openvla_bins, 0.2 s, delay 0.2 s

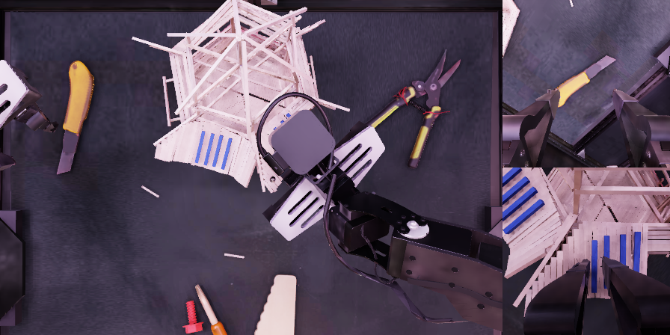R 42 -25 533, -44 -44 78, 72 -70 1, 7. L -275 -30 507, 4 3 100, -76 65 1, 56. Camera 698, -1 -2 -100

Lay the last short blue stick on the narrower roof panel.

127 129 120 128 125 129 37 128 128 128 128 128 128 254
